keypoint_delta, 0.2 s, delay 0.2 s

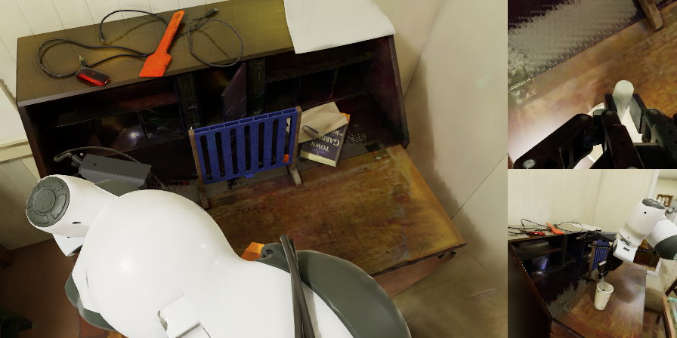R -248 757 407, 8 91 40, 98 0 -19, 19. Camera 908, 0 81 59, 100 0 0

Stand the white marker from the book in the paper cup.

R501504495515498500477498507
